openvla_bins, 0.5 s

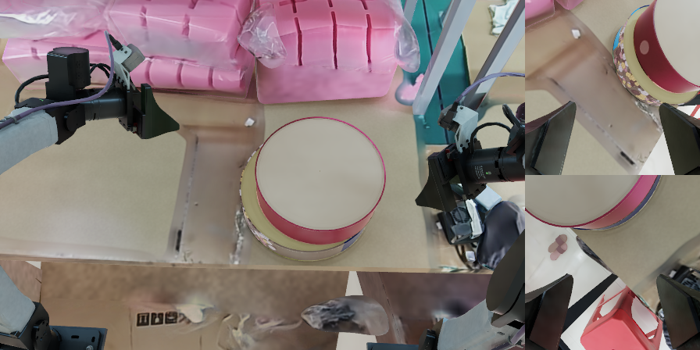R 322 24 841, -57 6 82, 73 -42 54, 87. L -201 -121 915, 81 -17 56, 57 45 -69, 87. Camera 987, -3 -47 -88

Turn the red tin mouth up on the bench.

120 138 158 163 97 119 255 170 146 158 154 165 145 255
